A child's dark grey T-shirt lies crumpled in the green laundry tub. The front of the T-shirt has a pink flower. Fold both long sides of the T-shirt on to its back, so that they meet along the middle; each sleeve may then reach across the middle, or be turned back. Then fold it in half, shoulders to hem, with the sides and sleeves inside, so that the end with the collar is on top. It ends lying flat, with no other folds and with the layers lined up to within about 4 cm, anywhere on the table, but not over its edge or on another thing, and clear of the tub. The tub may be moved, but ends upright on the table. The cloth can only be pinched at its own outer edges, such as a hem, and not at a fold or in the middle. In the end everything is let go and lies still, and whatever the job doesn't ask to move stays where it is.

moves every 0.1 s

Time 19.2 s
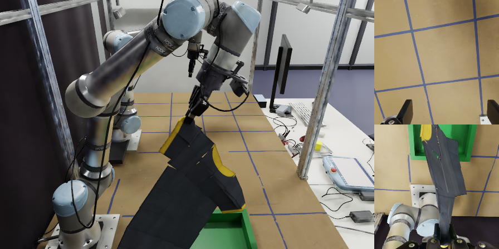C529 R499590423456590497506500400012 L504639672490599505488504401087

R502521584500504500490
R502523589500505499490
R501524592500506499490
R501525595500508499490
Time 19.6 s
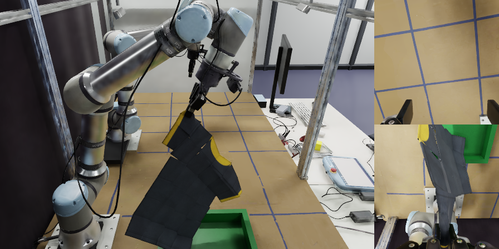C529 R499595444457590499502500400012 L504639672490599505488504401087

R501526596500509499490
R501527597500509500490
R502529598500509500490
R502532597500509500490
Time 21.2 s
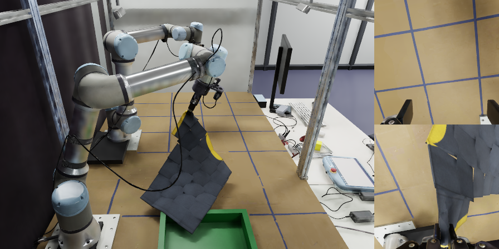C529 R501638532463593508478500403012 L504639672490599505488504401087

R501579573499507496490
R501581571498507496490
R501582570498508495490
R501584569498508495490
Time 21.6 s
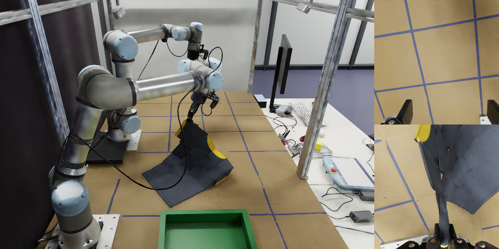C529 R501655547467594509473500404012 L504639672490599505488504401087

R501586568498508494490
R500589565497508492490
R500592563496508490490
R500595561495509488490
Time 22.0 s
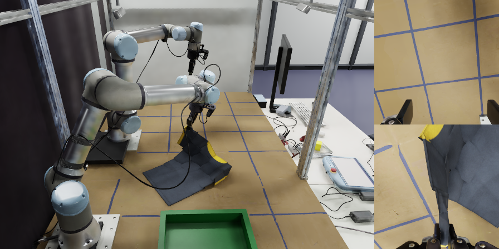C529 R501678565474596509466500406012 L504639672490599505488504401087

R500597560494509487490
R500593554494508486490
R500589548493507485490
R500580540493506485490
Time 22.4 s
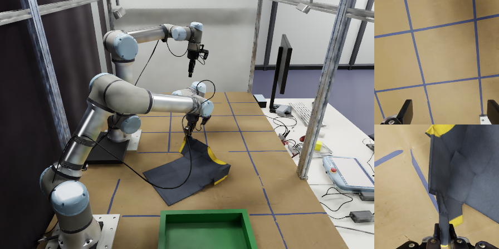C529 R501699579486599506459500409012 L504639672490599505488504401087

R500572534493505485490
R500558525494504487490
R499546519495503490490
R499531512496502493490
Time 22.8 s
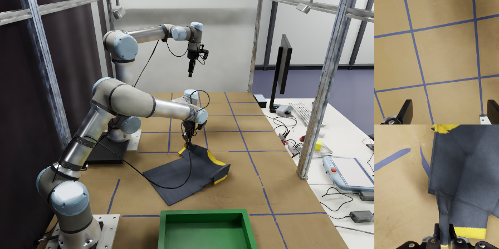C529 R501714586498600502456500410012 L504639672490599505488504401087

R499519506497501496490
R499511503
R500506501
R500503501
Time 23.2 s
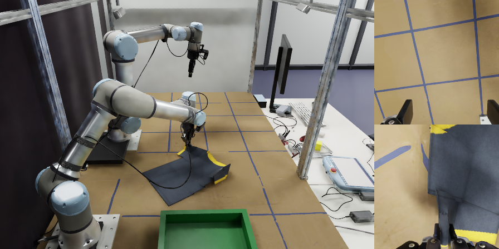C529 R500717587500600500456500410012 L504639672490599505488504401087

R500502500
R501501500
R501501500
R500500500500500500534
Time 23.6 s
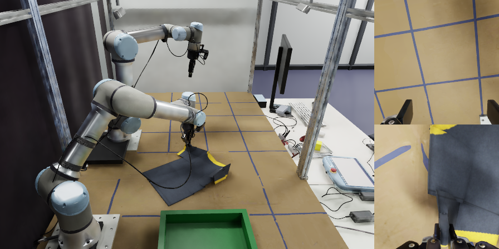C529 R500718587500600499456500410012 L504639672490599505488504401087

R500499500500500500534
R500499500500500500534
R500499500500500500534
R500491500500500500526
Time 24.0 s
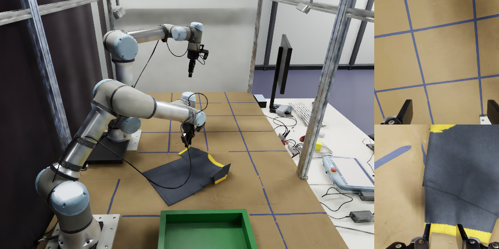C529 R501718587500600499456500410040 L504639672490599505488504401087

R500483500500500500512
R499465496
R498448493501498500500
R494436476501494500500
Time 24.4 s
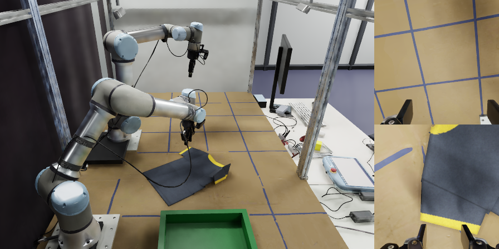C529 R500711586500600499456500410046 L504639672490599505488504401087

R491429461501490500500
R487426446500487500500
R484426436500484500500
R482426430500483500500
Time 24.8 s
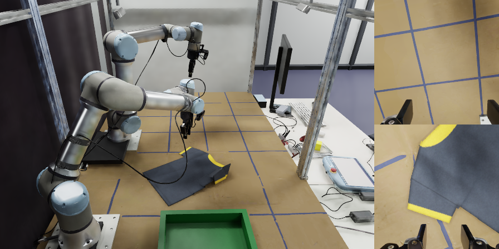C529 R498694575500600500465500406046 L504639672490599505488504401087

R482426427500482500500
R481426425500482500500
R481426425500482500500
R481426425500482501500
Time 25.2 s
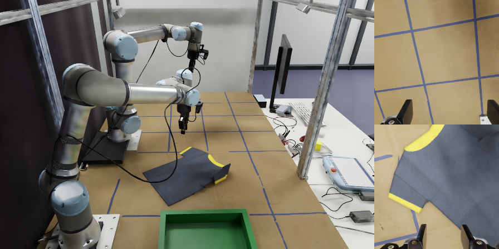C529 R495676558500600500479500402046 L504639672490599505488504401087

R481427425500482501500
R482432431500484501500
R483438437500485500500
R486451450500488500500
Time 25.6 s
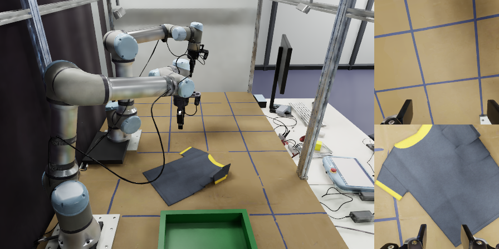C529 R491659541500600500493500400046 L504639672490599505488504401087

R489463462500491500500
R493476475500494500500
R495486484500497500500
R497493491
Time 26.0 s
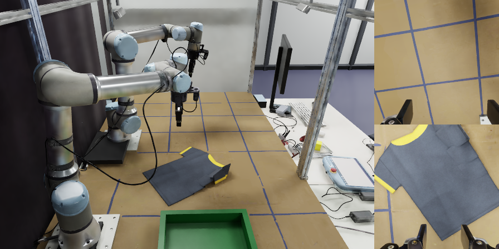C529 R489652534500600500499500400046 L504639672490599505488504401087

R498497495
R499499497
R499500498
hold
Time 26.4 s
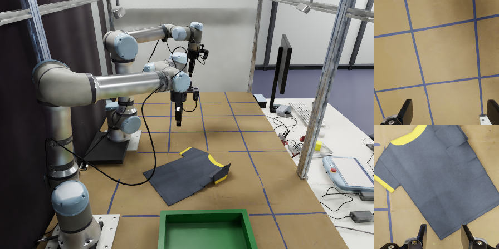C529 R489652533500600500499500400046 L504639672490599505488504401087

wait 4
R501500494 L499503494500499500500
R502500487 L498507488500498500500
R506501467 L495517471500495499500
R508502449 L492526456500492498500
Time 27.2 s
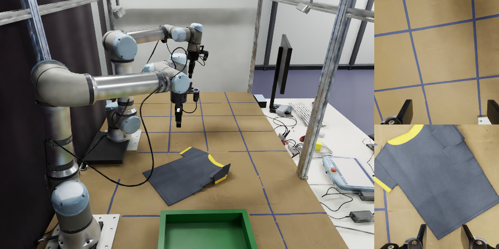C529 R489652530500600500499500400046 L504641670490599505490504401087

R512503428 L489537437500488498491
R514504411 L486546423500486497491
R516504400 L484552413499484497487
R517504393 L483556407499483497487
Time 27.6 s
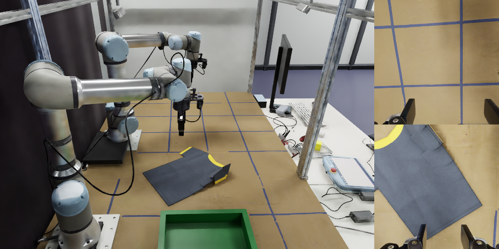C529 R493652510500600500499500400046 L501651653491600504501504400080

R517505390 L483557404499483497488
R517505388 L482558403499482497491
R517505388 L482558402500482497489
R517505388 L482559402500482497491
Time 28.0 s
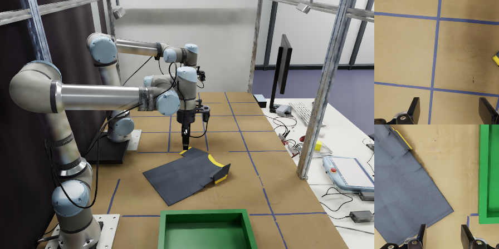C529 R498653487500600500499500400046 L498663632493600502514503401072

R517505388 L482559402500482497489
R517505387 L481559402499482497491
R517505387 L481559402499482497489
R517505387 L481559402499482497491
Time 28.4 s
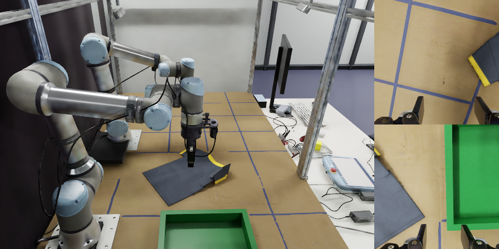C529 R503655456500600500499500400046 L495679606496600501530503405062

R517505387 L481559402499482497489
R517505387 L481559402499483497491
R512503413 L481559404499483497489
R508503440 L481559406499483497491
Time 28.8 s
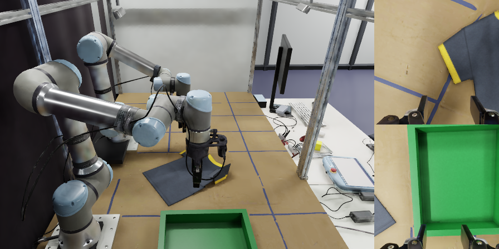C529 R508656431500600500499500400046 L491693583498600500544501410052

R505501465 L484561419500485498492
R504500482 L486563432500488498494
R503500492 L490561454500492499500
R503499496 L493559471500495500500
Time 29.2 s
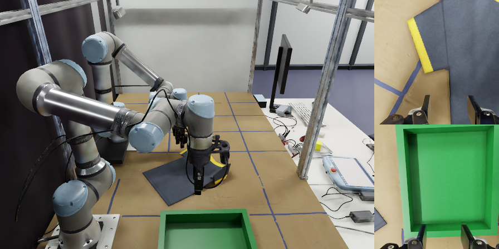C529 R508656425500600500499500400046 L489708566500600500553500415046

R502499499 L495548484
L497537492
L498524496
L499515498
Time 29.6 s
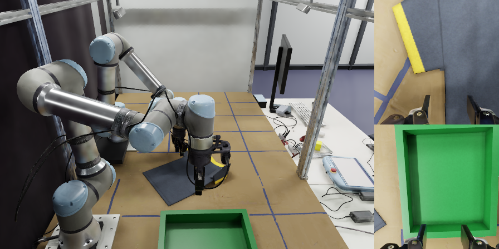C529 R509656424500600500499500400046 L488717563500600500555500416046

L499508499
L499504499
L499502500
hold
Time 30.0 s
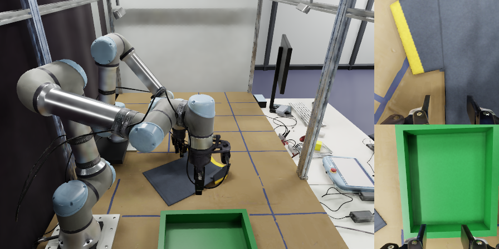C529 R509656425500600500499500400046 L488719563500600500555500416046

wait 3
L500501500
L500502500
L501503500
L501503500
L501504500
L500504500
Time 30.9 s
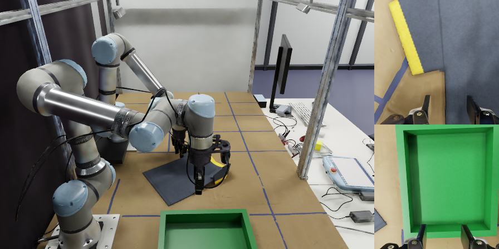C529 R509656425500600500499500400046 L488720563499600500555500416046

L500503500
L500503500
L500503500
L500503500
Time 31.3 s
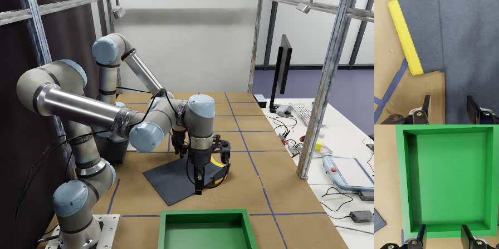C529 R509656425500600500499500400046 L488720563499600500555500416046

L500504500
L500504500
L500504500
L500503500
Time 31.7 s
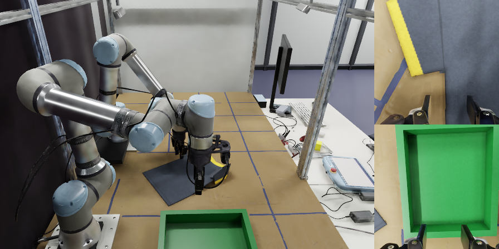C529 R509656425500600500499500400046 L488721563499600500555500416046

L500503500
L500503500
L500503500
L500504500
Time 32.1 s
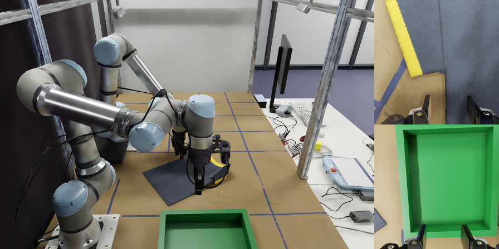C529 R509656425500600500499500400046 L488722563499600500555500416046

L500504500
L500504500
L500504500
L500504500
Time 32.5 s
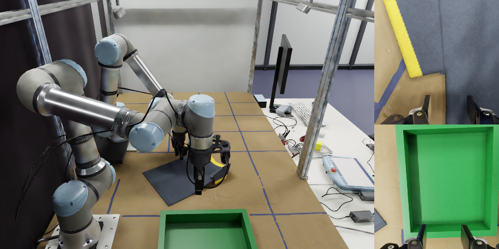C529 R509656425500600500499500400046 L488723563499600500555500416046

L500504500
L500503500
L500503500
L501503500
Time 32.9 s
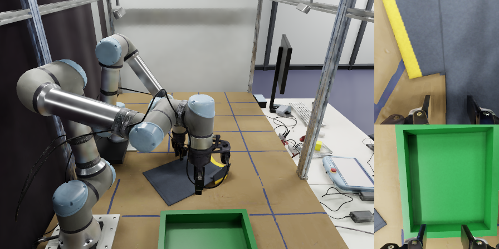C529 R509656425500600500499500400046 L488724563499600500555500416046

L501503500
L501504500
L500504500
L500504500
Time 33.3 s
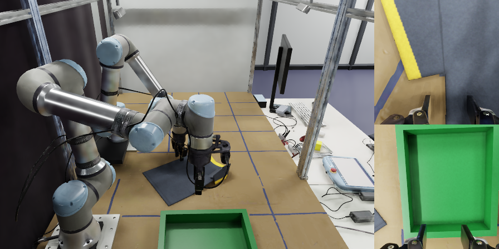C529 R509656425500600500499500400046 L488725563499600500555500416046

L500504500
L500504500
L500504500
L500500500
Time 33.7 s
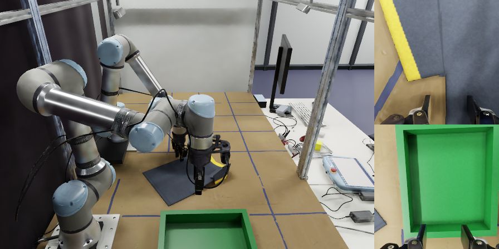C529 R509656425500600500499500400046 L488725563500600500555500416046

L500500500
L499499500
L499498500
L499497500
L499496500
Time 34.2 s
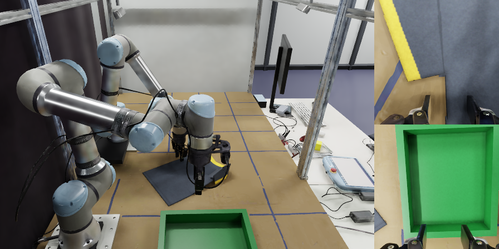C529 R509656425500600500499500400046 L488725563500600500555500416046

L500496500
L500497500500500500460
L501497500500500499460
L501497500500500499460
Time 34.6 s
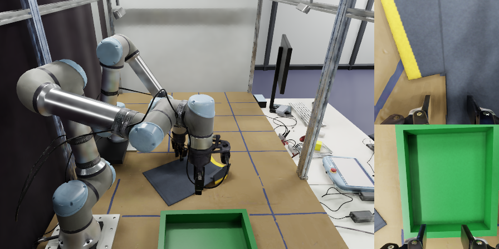C529 R509656425500600500499500400046 L488725563499600500555500416046

L501497500
L501498500500500500465
L500499500500500500481
L500500500500500500488
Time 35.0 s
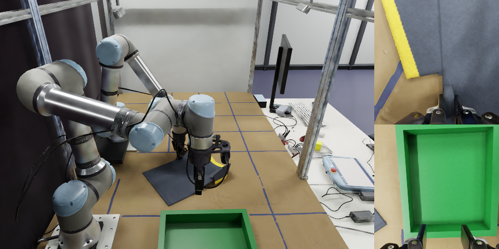C529 R509656425500600500499500400046 L488724563500600500555500416012

L500500500500500500488
L500496500504500502488
L500491500507500505490
L501478499517500511490
L502467497526500516490
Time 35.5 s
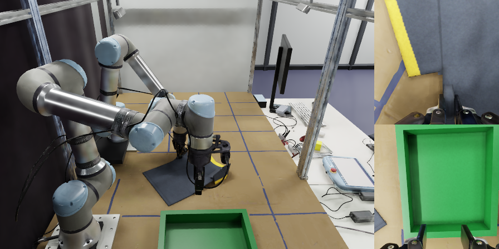C529 R509656425500600500499500400046 L488723563497600504555505417012

L505457492534500521490
L508449487540500525490
L514447477543501526490
L519447469544501527490
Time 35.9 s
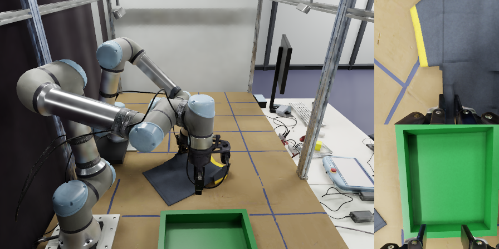C529 R509656425500600500499500400046 L490711560476591535550542424012

L525457458542501525490
L530466450540501524490
L533485445536501522490
L535500442533501520490
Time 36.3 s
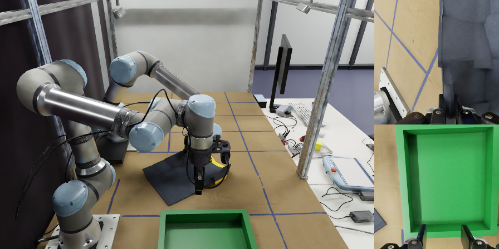C529 R509656425500600500499500400046 L497702549459568561537574444012

L532519446526501516490
L529533451520501512490
L522535462513501508490
L516534472509500505490
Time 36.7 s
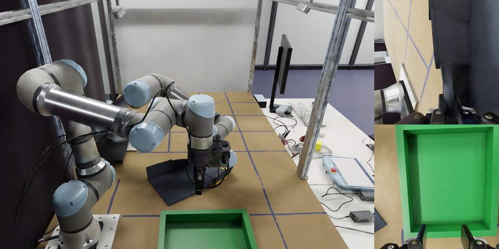C529 R509656425500600500499500400046 L505708537453550572527586458012

L510524482505500503534
L505516490503500502534
L502509495502500501534
L501505497501500501534
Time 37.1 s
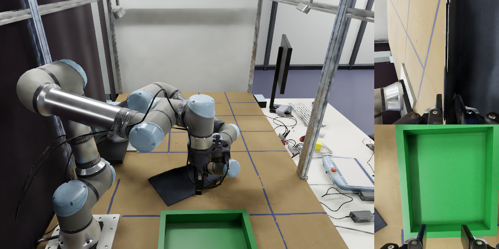C529 R509656425500600500499500400046 L507712534452547574526588461026

L503496494501500501528
L506487489500500501511
L512476480498500499500
L517468473495500497500
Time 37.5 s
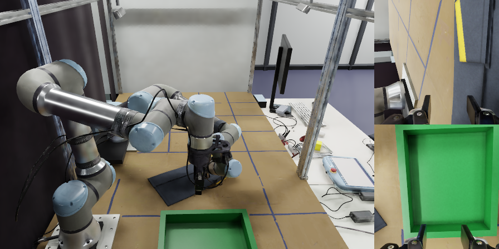C529 R509656425500600500499500400046 L509709531452547574526588460046

L521473468484500490500
L523480466473500484500
L525488464463500478500
L526492464457500474500
